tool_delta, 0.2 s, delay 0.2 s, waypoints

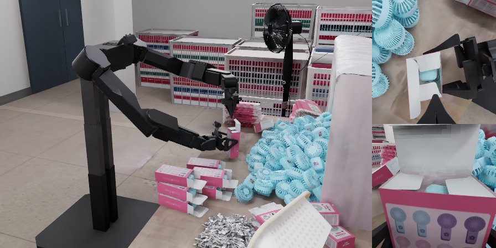R 234 754 1846, 93 1 37, 37 0 -93, 78. L 227 637 1861, 6 94 -34, -99 0 -16, 0. Camera 866, 0 34 94, 100 0 0

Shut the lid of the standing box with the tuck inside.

R500500500499500500498 L494451509500506494500
